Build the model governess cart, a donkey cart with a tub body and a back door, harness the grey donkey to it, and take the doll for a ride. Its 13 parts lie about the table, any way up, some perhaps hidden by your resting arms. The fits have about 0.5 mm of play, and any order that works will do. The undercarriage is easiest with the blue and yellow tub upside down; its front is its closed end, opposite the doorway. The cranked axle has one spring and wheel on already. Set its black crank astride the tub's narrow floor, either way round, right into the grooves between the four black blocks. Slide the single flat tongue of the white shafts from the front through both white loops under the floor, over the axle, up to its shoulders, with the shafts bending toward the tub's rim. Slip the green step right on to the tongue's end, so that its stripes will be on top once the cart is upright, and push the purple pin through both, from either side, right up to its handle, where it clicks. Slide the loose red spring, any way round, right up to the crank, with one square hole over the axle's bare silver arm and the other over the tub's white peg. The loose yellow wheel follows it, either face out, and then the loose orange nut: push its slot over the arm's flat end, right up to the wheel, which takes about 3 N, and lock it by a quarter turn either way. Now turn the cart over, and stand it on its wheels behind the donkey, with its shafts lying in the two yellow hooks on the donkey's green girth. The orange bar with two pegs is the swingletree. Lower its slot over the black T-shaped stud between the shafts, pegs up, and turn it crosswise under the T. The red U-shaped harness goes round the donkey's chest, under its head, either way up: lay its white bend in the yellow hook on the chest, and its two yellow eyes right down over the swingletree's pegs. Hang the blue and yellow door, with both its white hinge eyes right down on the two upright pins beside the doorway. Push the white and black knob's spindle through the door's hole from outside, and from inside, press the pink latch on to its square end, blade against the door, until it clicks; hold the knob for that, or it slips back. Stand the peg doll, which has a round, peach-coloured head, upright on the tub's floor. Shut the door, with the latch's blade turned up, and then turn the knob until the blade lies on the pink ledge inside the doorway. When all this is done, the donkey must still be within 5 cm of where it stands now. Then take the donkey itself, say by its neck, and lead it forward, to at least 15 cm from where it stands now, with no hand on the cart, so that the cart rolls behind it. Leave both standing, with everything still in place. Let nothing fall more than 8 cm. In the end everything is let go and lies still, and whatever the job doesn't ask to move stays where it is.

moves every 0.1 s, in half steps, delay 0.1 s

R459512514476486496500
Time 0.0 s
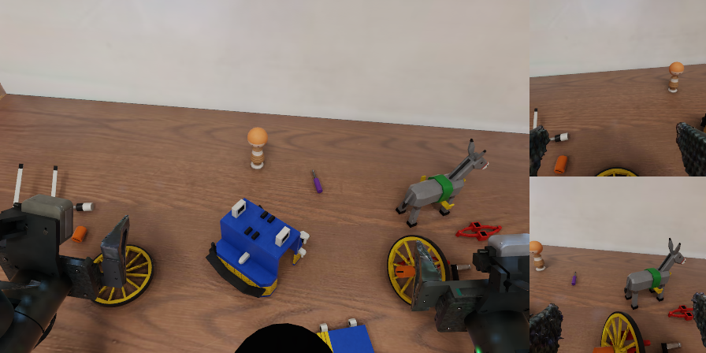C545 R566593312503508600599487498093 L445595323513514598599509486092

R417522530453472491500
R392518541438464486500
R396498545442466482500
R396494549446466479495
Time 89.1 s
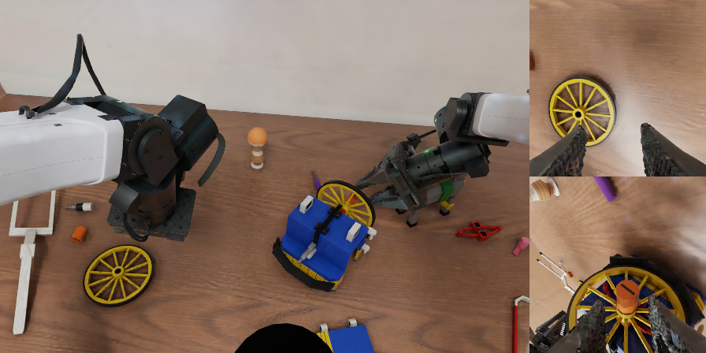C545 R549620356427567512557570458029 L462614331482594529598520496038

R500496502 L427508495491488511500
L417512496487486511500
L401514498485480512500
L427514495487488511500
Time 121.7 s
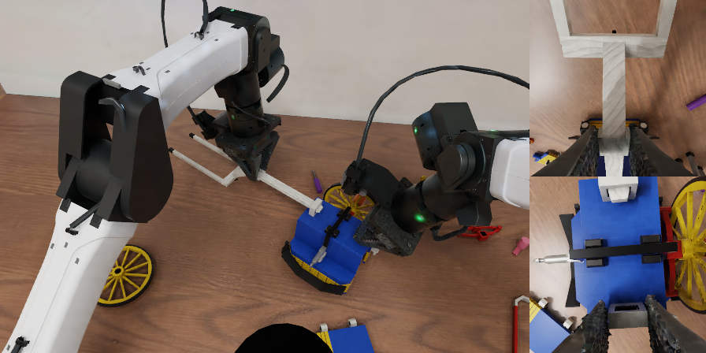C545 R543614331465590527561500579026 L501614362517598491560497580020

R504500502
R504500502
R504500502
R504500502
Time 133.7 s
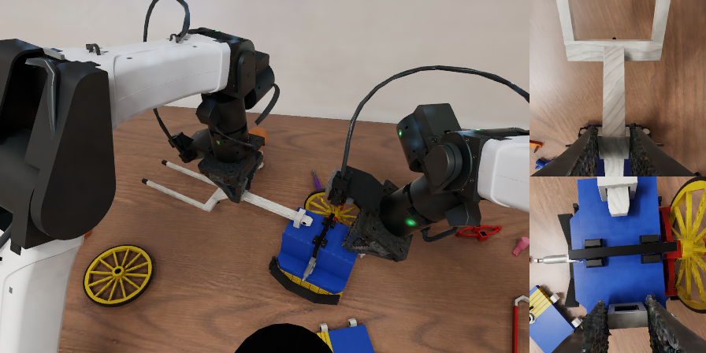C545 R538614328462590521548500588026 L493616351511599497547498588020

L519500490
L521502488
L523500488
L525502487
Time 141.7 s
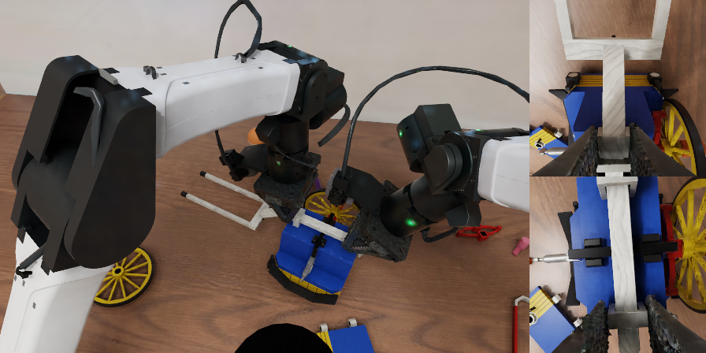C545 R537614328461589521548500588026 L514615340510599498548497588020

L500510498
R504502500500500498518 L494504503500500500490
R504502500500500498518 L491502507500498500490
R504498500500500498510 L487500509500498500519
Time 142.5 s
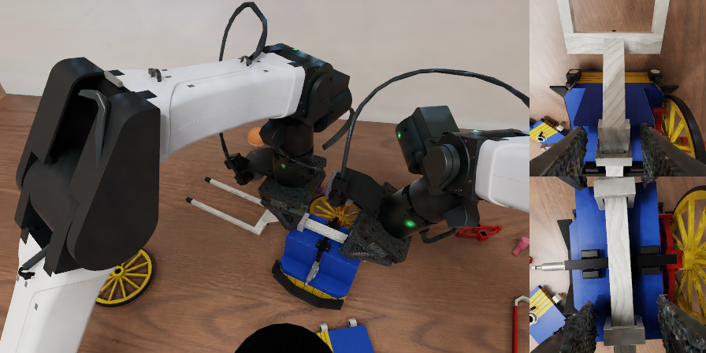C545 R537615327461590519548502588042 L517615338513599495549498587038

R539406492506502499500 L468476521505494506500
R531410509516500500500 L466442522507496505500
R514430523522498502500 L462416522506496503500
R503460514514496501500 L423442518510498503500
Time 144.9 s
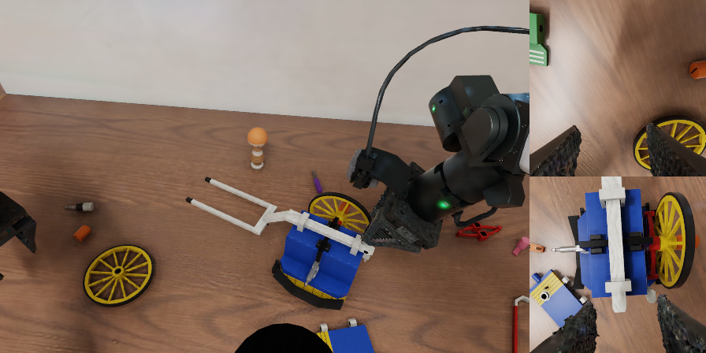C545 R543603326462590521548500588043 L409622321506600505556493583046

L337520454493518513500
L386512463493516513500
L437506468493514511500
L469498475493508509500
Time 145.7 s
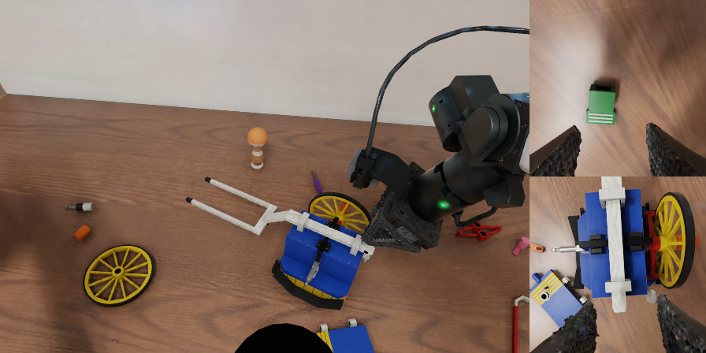C545 R543603326462590521548500588043 L385627316504600503564495577046

L484498485496498504500
L491498493
L496498498
hold
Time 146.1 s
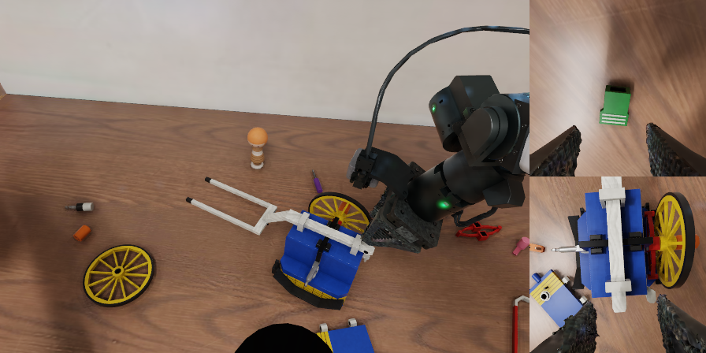C545 R543603326462590521548500588043 L383627314501600501564499577046

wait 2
L502522502500508500500
L502542502500514500500
L510544497498514496500
L522554484493514491500
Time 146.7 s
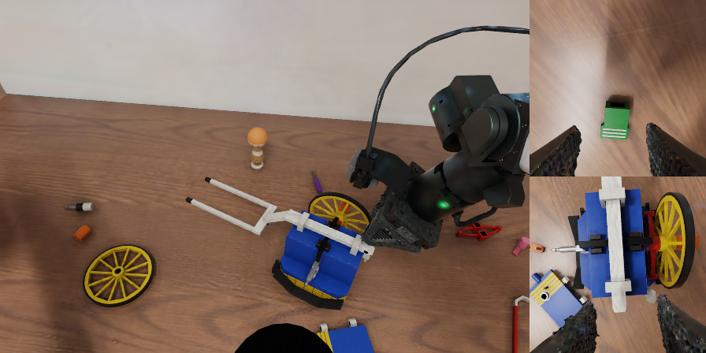C545 R543603326462590521548500588043 L380628316498600504566499575046

L521552486493512493500
L521546488495510492500
L523544486495506492500
L521540486495504492500
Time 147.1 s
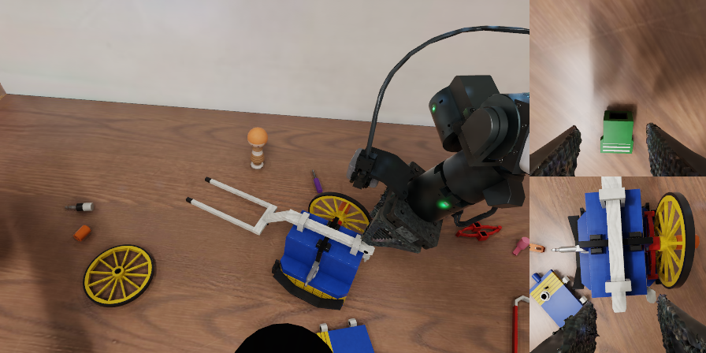C545 R543603326462590521548500588043 L380634316498600503570499571046

L523538486495502492500
L523536486495502492500
L523534486495500492500
L523536486495500492500
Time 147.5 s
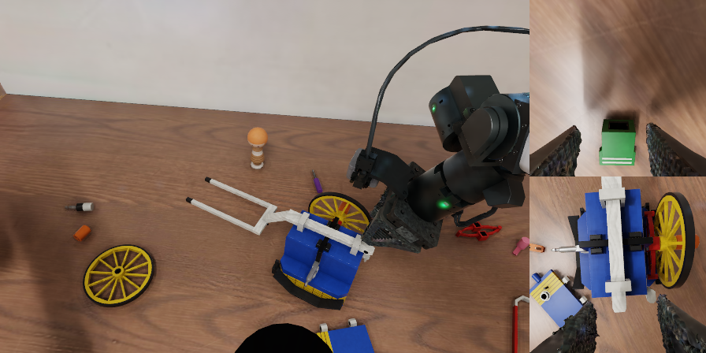C545 R543603326462590521548500588043 L380637316498600503571499571046

L523530486495500492500
L523526486495500492500
L521522488495500492500
L521522486495500492500
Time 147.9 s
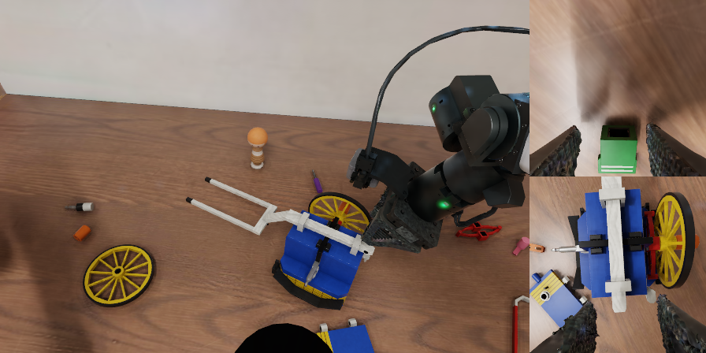C545 R543603326462590521548500588043 L380639316499600503571499571046

L521522486495500492500
L521518488495500494500
L521518488495500494500
L521518486495500492463
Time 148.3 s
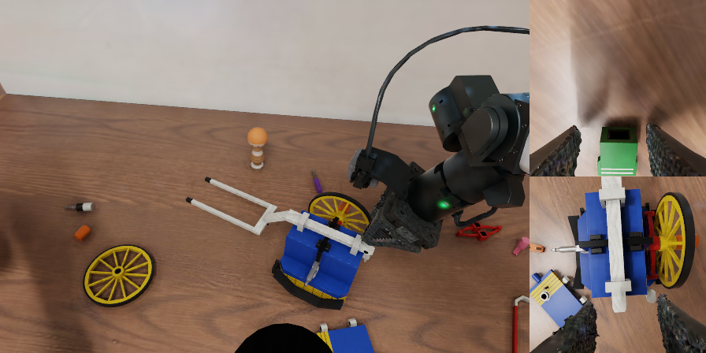C545 R543603326462590521548500588043 L380639316499600503571499571046

L523518486495500492463
L519514490495500494483
L517514490495500494485
L517514490495500494485
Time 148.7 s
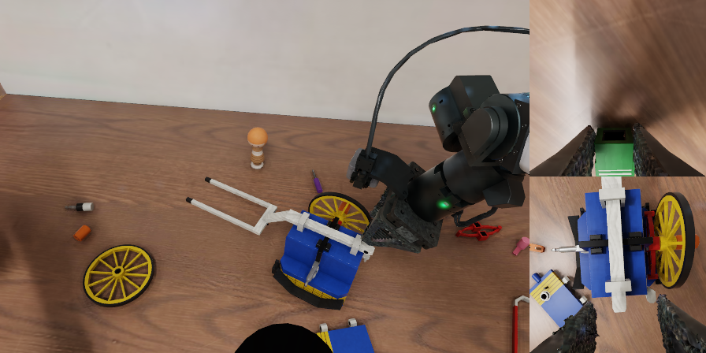C545 R543603326462590521548500588043 L381640315499600503571499571026

L517514488495500494485
L517514488495500494490
L517514488495500494490
L517514490495500494490
L517514490495502494490
L517514490495502494490
L517514488495500494490
L517514488495500494490
L517514488495500494490
L517514490495500494514
L517514490495500494510
L517512490495500494506
L508502499
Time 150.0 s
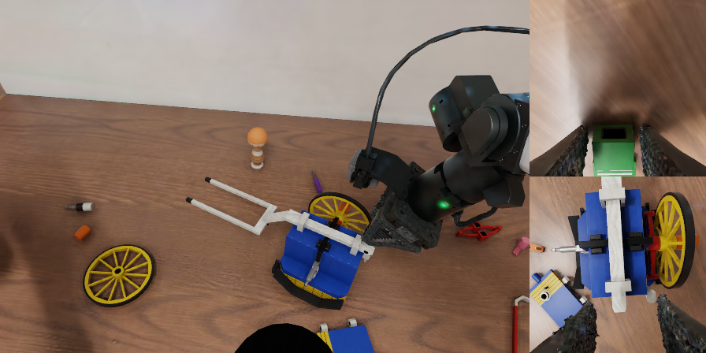C545 R543603326462590521548500588043 L382641314501600501571499571036

L504500500
L504500500
L504500500
L504500500
L504500500
L504496500
L502492500
L498470502502500502506
L492450505504498502506
L483430514507498505509
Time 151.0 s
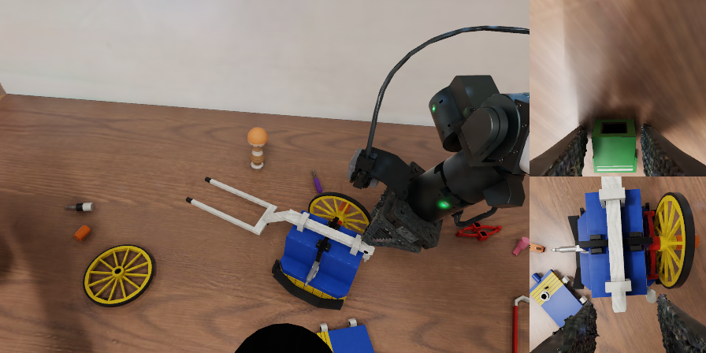C545 R543603326462590521548500588043 L383641313502600500571499571037

L469410527513498513506
L461400532516498517500
L465400530516498517500
L470424523514498515500
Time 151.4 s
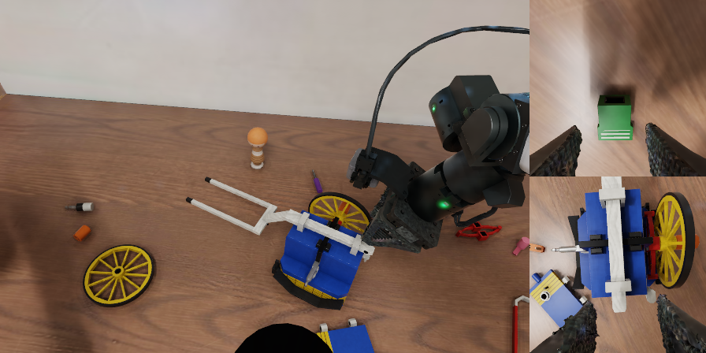C545 R543603326462590521548500588043 L383633313504600498571499571046

L474446519511498513500
L479460514509498509500
L481464514509498509500
L479464514509498509500
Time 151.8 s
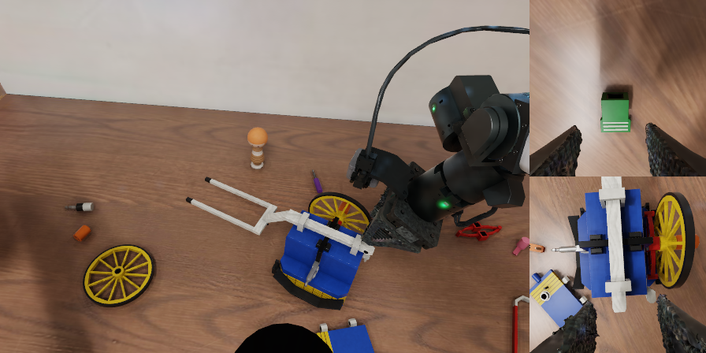C545 R543603326462590521548500588043 L382629314502600499571499571046

L479466514509498509500
L483470512509498509500
L491480507507498505500
L496490502
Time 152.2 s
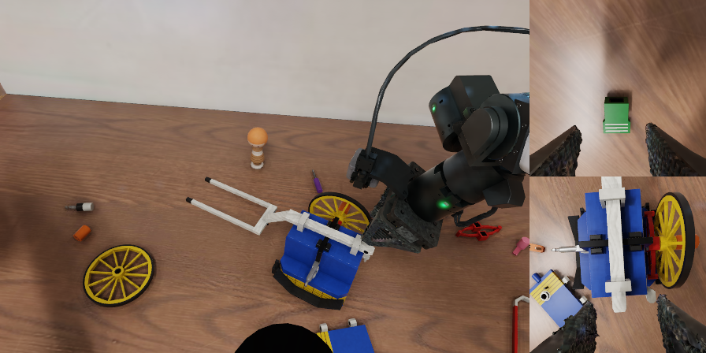C545 R543603326462590521548500588043 L380626315499600502570499571046

hold
hold
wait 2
L500512504484500483500
L501520508471502469500
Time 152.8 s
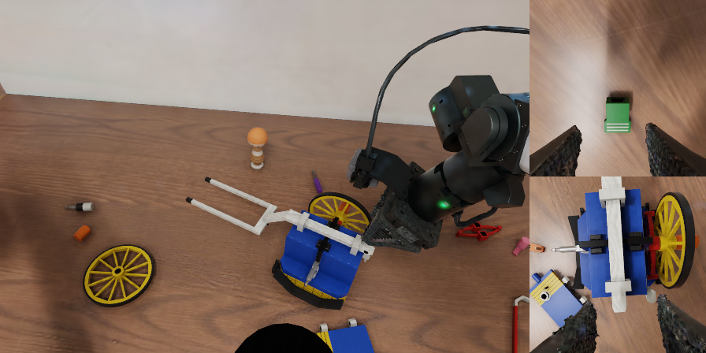C545 R543603326462590521548500588043 L380624315500600502570499571046

L495538515462502460500
L499552514457502456500
L499550514455504456500
L496546517457504456500
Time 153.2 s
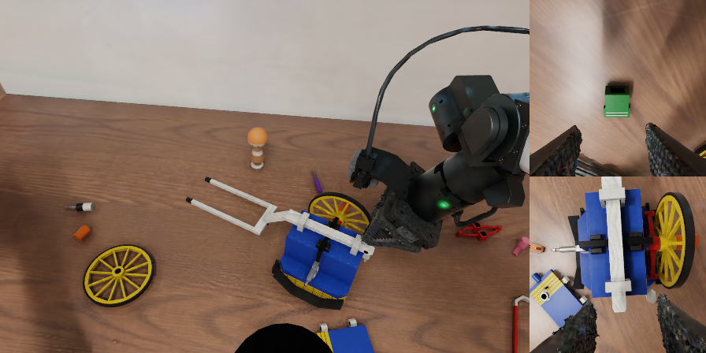C545 R543603326462590521548500588043 L379626316523596481569498572046

L497540514471504473500
L501536510487504487500
L508520503493504495500
L508516503494504497500
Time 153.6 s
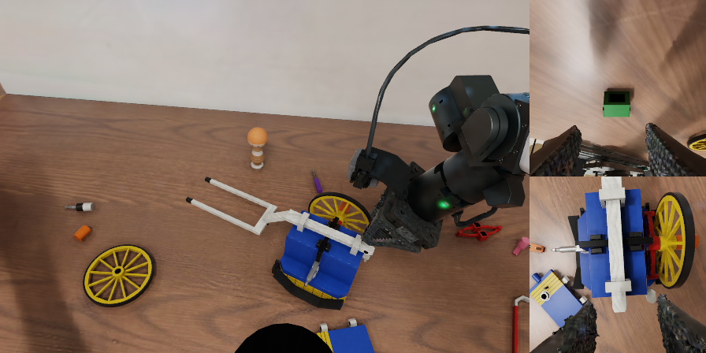C545 R543603326462590521548500588043 L377629318536588469569498573046

L510518501494504497500
L510518501493504495500
L510518499493504495500
L508514499496504496500
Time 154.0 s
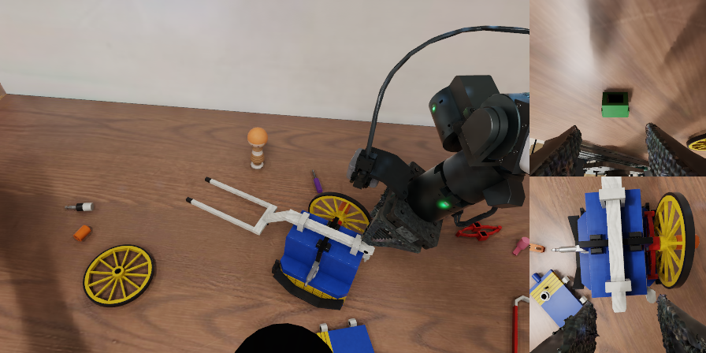C545 R543603326462590521548500588043 L378630318536588468569498572046

L504506500
hold
hold
hold
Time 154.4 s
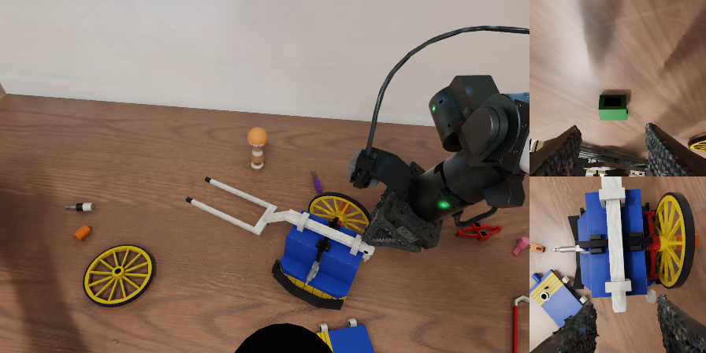C545 R543603326462590521548500588043 L379631318536587466570498572046

L505516489500498500500
L508528481498494500500
L512522479498494500500
L510514479
L506512483
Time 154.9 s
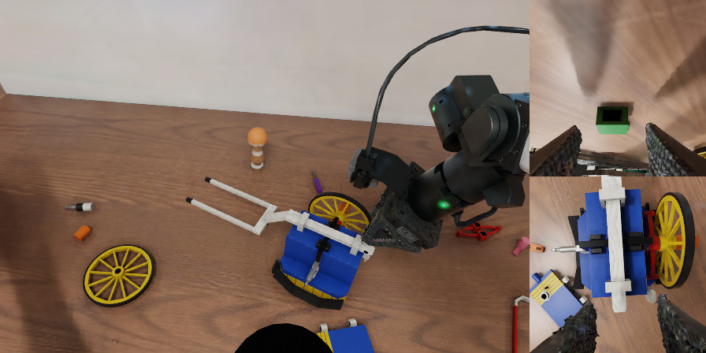C545 R543603326462590521548500588043 L380636316537586466570499572046

L503502488
L501498490
L501498492502496504500
L503498490
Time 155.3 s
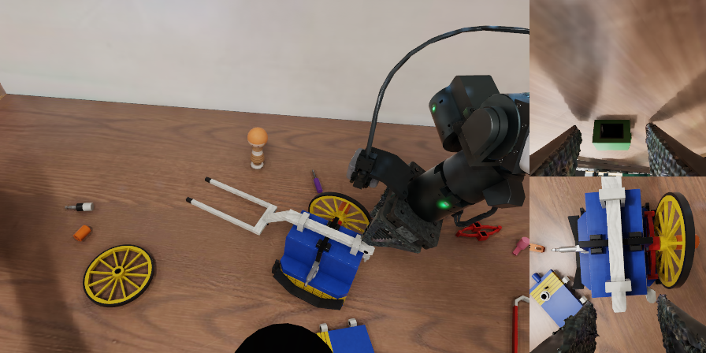C545 R543603326462590521548500588043 L382640315538586465570499572046

L501494492502496504500
L501494492502496504500
L501498492504496504500
L501498492504496504500
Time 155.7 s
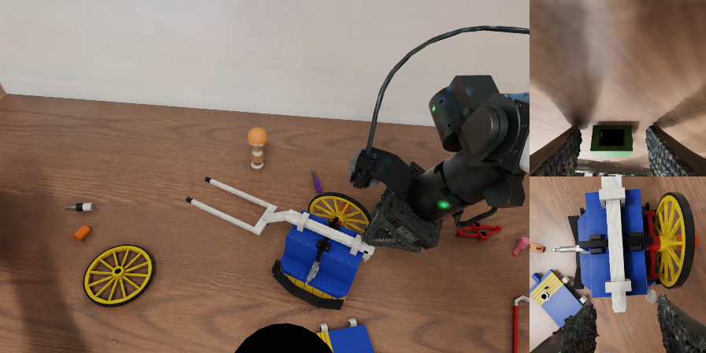C545 R543603326462590521548500588043 L383641314538586465569499572046

L503498492
L503500492
L503500492
L503500492
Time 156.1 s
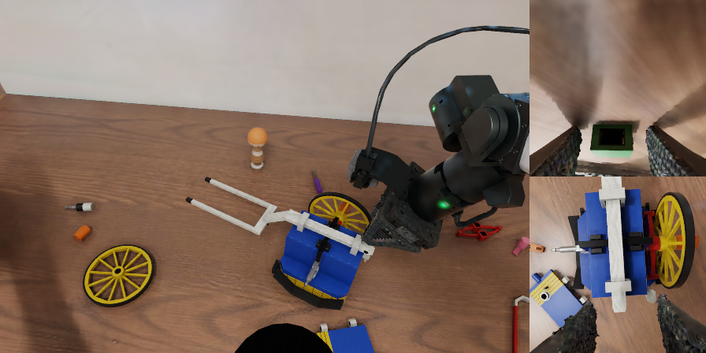C545 R543603326462590521548500588043 L383641314537586465569499572046

L503500492
L503500492
L503500492500496500464
L503500492500496500464
L502500496502496500483
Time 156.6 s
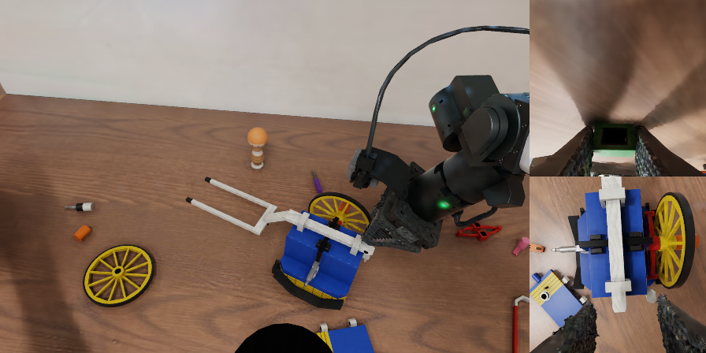C545 R543603326462590521548500588043 L383641313536586465570500572027

L502500496502496500484
L502500496502496500484
L502500496502496500484
L502500496
L502500496
L502500496
L502500496
L502500496
L502500496
L502500496
L502500496
R471470515517482508507 L504484496
R443442532534466517507 L502468496
R420414544551452523511 L517448504512502501490
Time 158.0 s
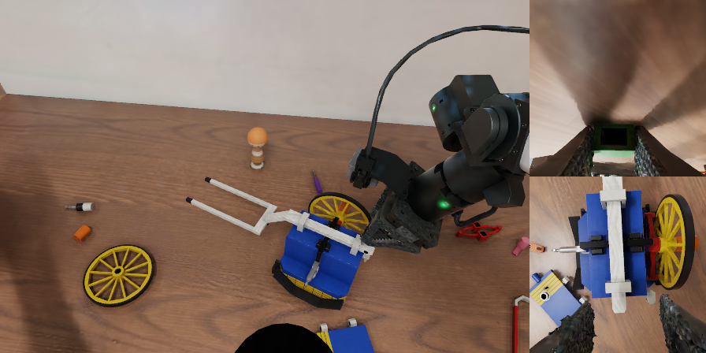C545 R542602327460589523546498589047 L383641313536586464570500572026

R408402545555446527508 L531428513522508504490
R405398538557442528510 L557414526545522508490
R405396536559440528507 L576412541561534508490
R405398534559440526510 L597414543567544503490
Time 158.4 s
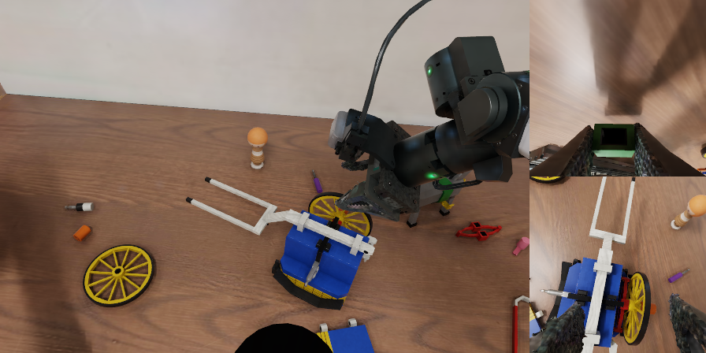C545 R530588336443575535524474593061 L388633313531591472573495568026

R405402532559438524507 L603420542568548501490
R406406529559440522508 L605424542568552499490
R406406527561440522505 L607424542568556499490
R408406525562440522500 L607424542570558499490
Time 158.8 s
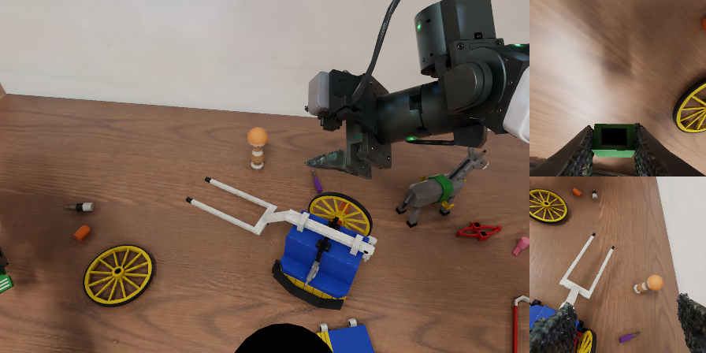C545 R517573344425554538503445583073 L403621319523597498588481544026

R408406523562440520500 L608424539570560499490
R435436509542456514500 L610424539570564497490
R461466494523472508500 L612422537570566499490
R481484488509486505500 L612422537570568499490
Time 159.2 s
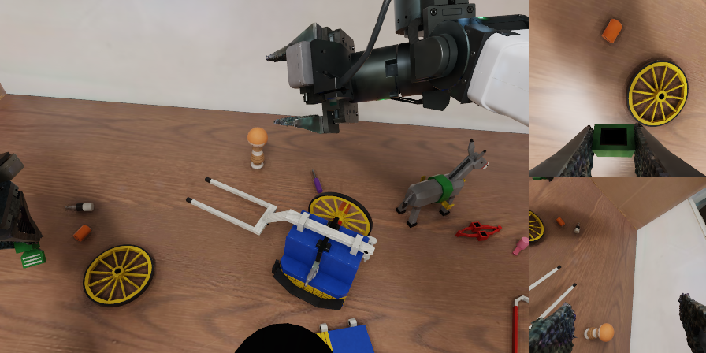C545 R506561350413538531490424564074 L418611325523594526597475507026

R487488491506490503500 L614422533570568499490
R487490493504494504500 L616422531568570499490
R489490495502494504500 L617422526568570499490
R489494495 L617420524568572499490
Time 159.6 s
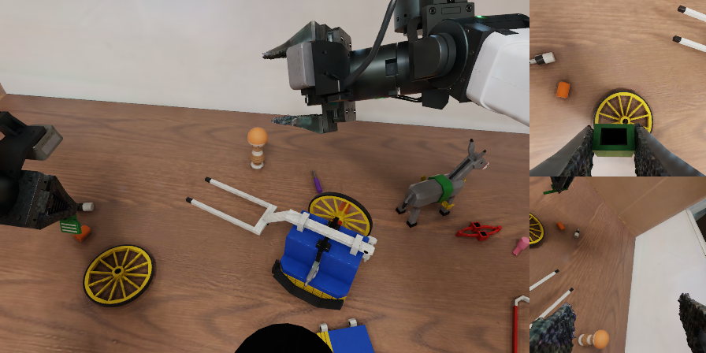C545 R505560349411536529488421561074 L434600332532581549593484467026

R494496497 L617422520568572499490
L616422518568572501490
L618424512568572501490
L615424509568572501490
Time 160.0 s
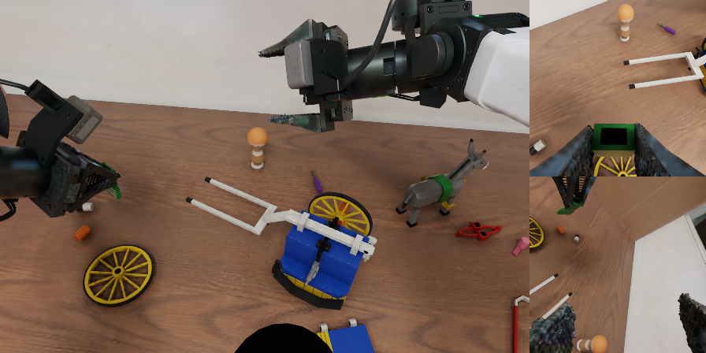C545 R503559348410535528488421560074 L450588338549561562575506435026

L615426505566570501490
L613428503569570503490
L613430503569570503490
L609440501565570504490
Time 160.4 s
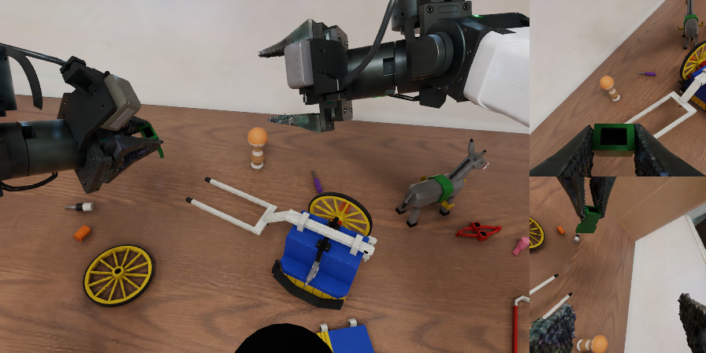C545 R503559348410535527488421560074 L465576343566540563553535423026

L607444501565568504490
L605436502569568503490
L603424502575566503490
L570436495554548501490
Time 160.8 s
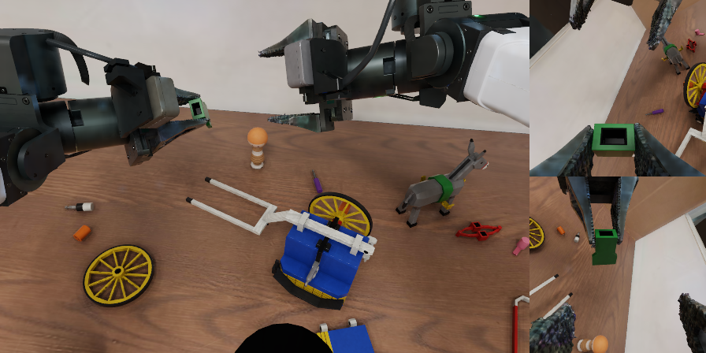C545 R503559348410535527488421561074 L484567348587518546523567430026

L537458486530530501490
L514472482516518500490
L511472487512512499490
L509474491510510499490
